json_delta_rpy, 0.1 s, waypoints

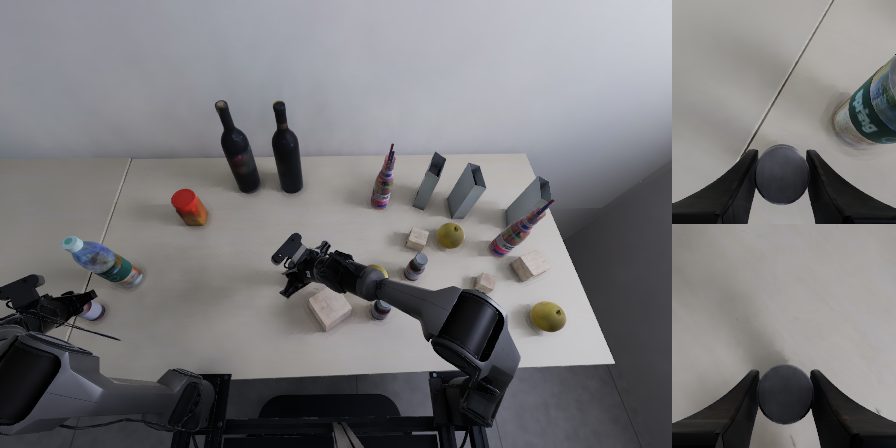R 292 93 101, 35 47 -81, 80 -60 0, 35. L 202 621 102, 51 28 -81, 49 -87 0, 35. Camera -3 9 861, 48 -3 -88, -1 -100 2

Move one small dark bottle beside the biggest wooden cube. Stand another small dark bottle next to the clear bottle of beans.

{"right": {"position": {"x": -0.5, "y": -1.2, "z": -1.9}, "rotation": {"roll": -0.5, "pitch": 0.5, "yaw": 0.1}, "grip": 0.66}, "left": {"position": {"x": -0.5, "y": -1.2, "z": -3.3}, "rotation": {"roll": -0.5, "pitch": 0.5, "yaw": 0.2}, "grip": 0.65}}
